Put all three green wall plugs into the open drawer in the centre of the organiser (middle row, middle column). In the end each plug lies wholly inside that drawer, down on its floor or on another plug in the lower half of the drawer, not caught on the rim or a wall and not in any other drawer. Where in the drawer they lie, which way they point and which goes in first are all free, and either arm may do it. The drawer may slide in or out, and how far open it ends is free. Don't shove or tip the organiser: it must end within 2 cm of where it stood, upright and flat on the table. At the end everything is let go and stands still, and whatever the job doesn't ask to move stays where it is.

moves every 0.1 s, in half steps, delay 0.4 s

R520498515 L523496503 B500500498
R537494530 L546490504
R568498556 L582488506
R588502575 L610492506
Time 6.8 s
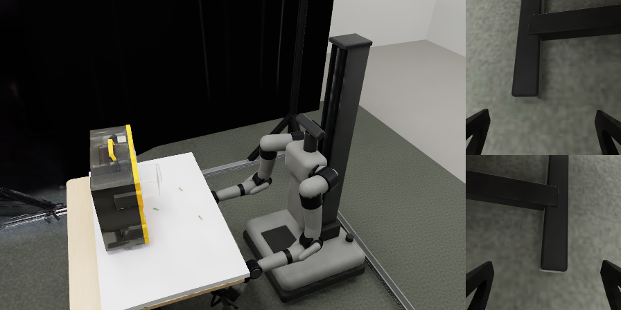C534 R424876633427565480460482590089e538826671 L479881509435567463466518592089e585826562

R604504584 L627490513
R612506585 L631490517
R615504584 L635488519
R615502582 L634488521
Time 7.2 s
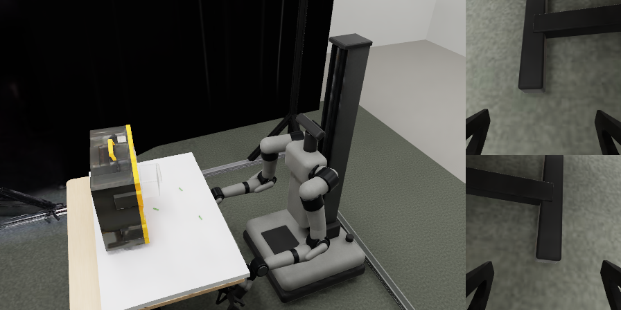C534 R432872639425563480460481590089e547828677 L488877510434566463466518592089e594828563

R607502570 L618490523
R596504561 L603494523
R570502540 L573494522
R551502528 L551492517
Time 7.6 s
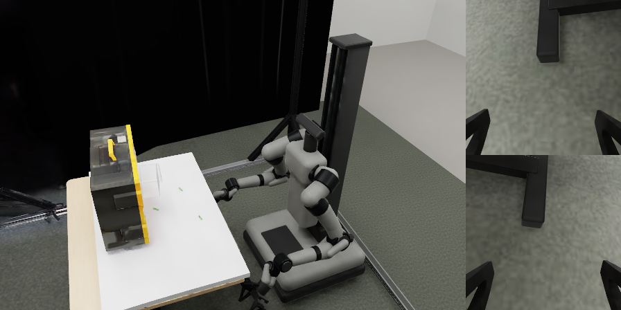C534 R452870657425563481461481590089e567828690 L513872510435565462465518592089e617828568

R527500509 L522494515
R508498501 L505494509
R502498494 L495496507
R500498494 L493494506
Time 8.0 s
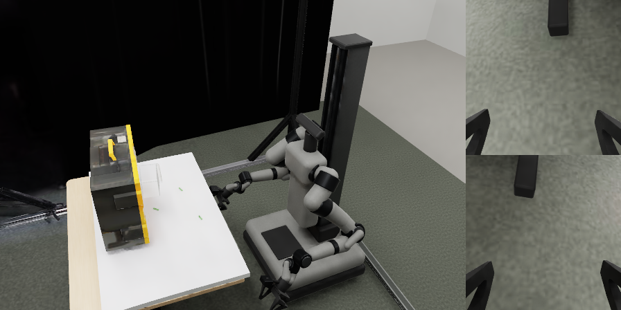C534 R468870669426565482461481590089e585824696 L532871512437567462465518592089e633825575

R500498494 L495494507
R500498496 L495496507
L496496505
hold
hold
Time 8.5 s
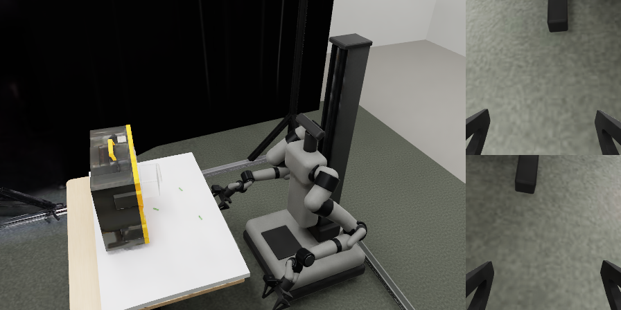C534 R470870670427566482461481590089e588824696 L534870513437568462465518592089e635824577

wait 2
R500486500e502486501 L499486502e500486500
R503472499e502472501 L499472502e500472500
R501460498e500460500 L500460500e500460500
R500456500e500456500 L501456498e500456500
R499456502e500456500 L501456498e500456500
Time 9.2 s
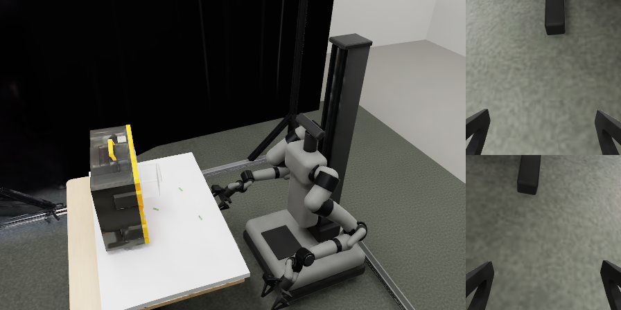C534 R470870670427565481460482590089e587823696 L533869513436567463466518592089e635823576

R499456502e500456500 L501456498e500456500
R499456502e500456500 L500456500e500456500
R499456502e500454500 L500456500e500454500
R499456502e500454500 L501456498e500454500
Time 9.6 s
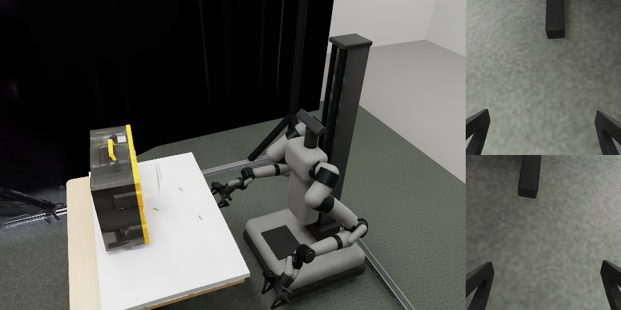C534 R470864669427565480460482590089e588818696 L533864513435567463466518592089e635818576

R500456500e500456500 L501456498e500454500
R500456500e500456500 L503456499e500456500
R499456502e500456500 L503456499e500456500
R499458502e500456500 L503456499e500456500
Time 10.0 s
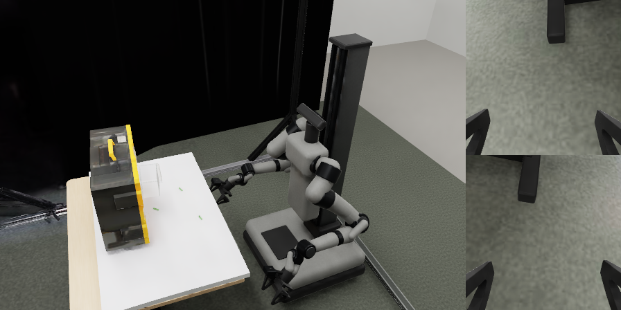C534 R470857670427565480460482590089e588811696 L533857513435567463466518592089e635811576

R499456502e500456500 L501456498e500456500
R502456501e500454500 L501456498e500456500
R500456500e500454500 L501456498e500454500
R499456502e500454500 L502458501e500454500
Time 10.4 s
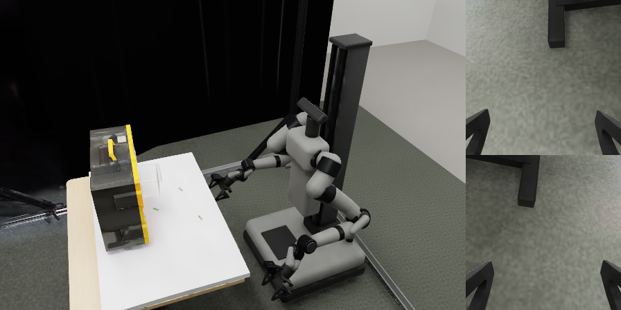C534 R470850670427565480460482590089e588804696 L533850513435567463466517592089e635804576

R499456502e500456500 L503458499e500456500
R500458500e500456500 L502456496e500456500
R500458500e500456500 L501458498e500456500
R502458501e500456500 L503458499e500456500
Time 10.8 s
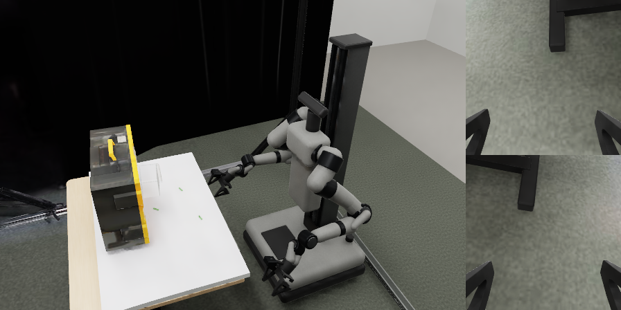C534 R470843670427565480460482590089e588797696 L533843513435567463466517592089e635797576

R500456500e500456500 L503458497e500456500
R500456500e500456500 L503456499e500456500
R502456501e500454500 L503456499e500454500
R499456502e500454500 L503458499e500454500
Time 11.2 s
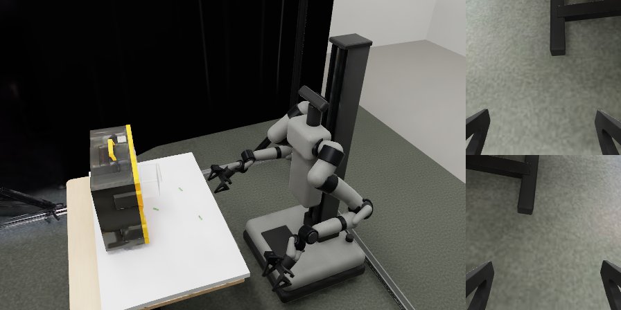C534 R470836670427565480460482590089e588790696 L533836513435567463466517592089e635790576

R499456502e500454500 L503458499e500454500
R501458503e500456500 L503458499e500456500
R500458500e500456500 L503458497e500456500
R500458500e500456500 L503458497e500456500
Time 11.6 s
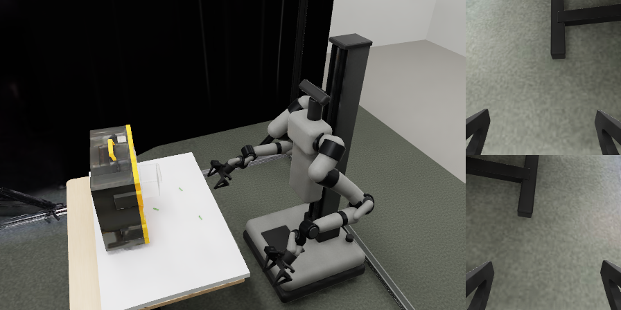C534 R470829670427565480460482590089e588783696 L533829514435567464466517592089e635783576

R500458500e500456500 L503458499e500456500
R502456501e500456500 L503458499e500456500
R502458501e500454500 L503458499e500454500
R500456500e500454500 L503458499e500454500
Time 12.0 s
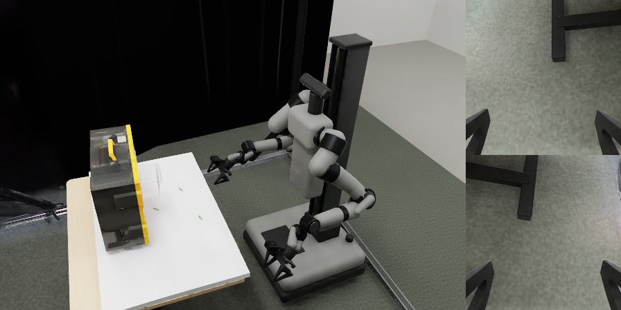C534 R470822670427565480460482590089e588776696 L533822514435567464466517592089e635776576

R500456500e500454500 L503458499e500454500
R499456502e500456500 L503458497e500456500
R501458503e500456500 L503458497e500456500
R502458501e501456498 L503458497e500456500
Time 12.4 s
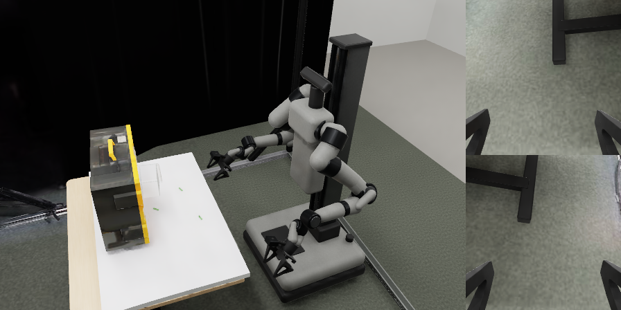C534 R470815670427565480460482590089e588769696 L533815514435567464466517592089e635769576

R500456500e501456498 L503458499e500456500
R502458501e500456500 L503458499e500456500
R502458501e500454500 L503458499e500456500
R502458501e500454500 L503458499e499454502
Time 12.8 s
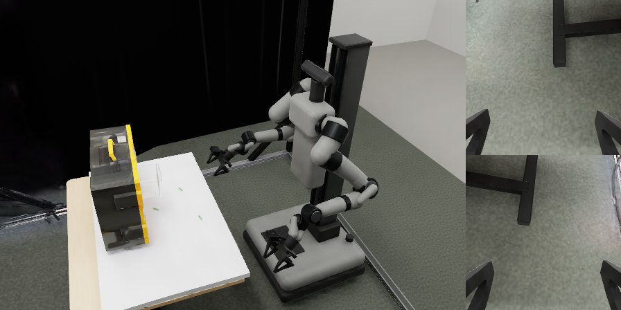C534 R470808670427565480460482590089e588762696 L533808514435567464466517592089e635762576

R500456500e500454500 L503456497e499454502
R499456502e501456498 L503458497e500456500
R499456502e500456500 L503458499e500456500
R502458501e500456500 L503458497e500456500
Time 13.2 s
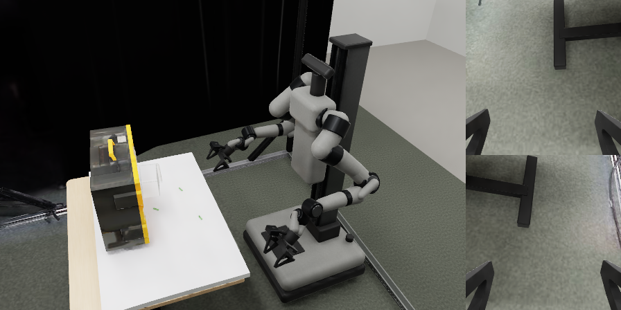C534 R470801670427565480460482590089e588755696 L533801514435567464466517592089e635755576

R499458502e501456498 L503458497e500456500
R501458503e501456498 L503458497e500456500
R500456500e501456498 L503458497e500456500
R500456500e500456500 L503458497e499456502
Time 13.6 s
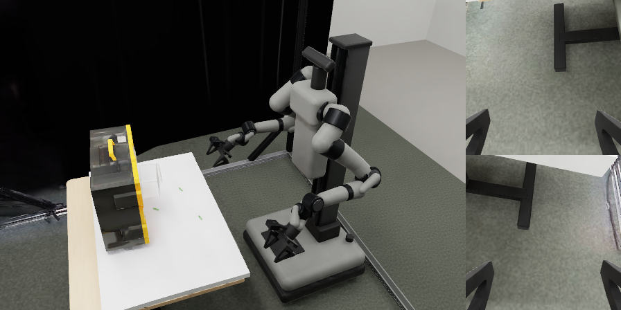C534 R470794670427565480460482590089e588748696 L533793514435567464466517592089e635748576

R502458501e500454500 L503458499e499456502
R501458503e501456498 L503458499e500454500
R499458502e501456498 L503458497e500454500
R500458500e500456500 L503456497e500456500
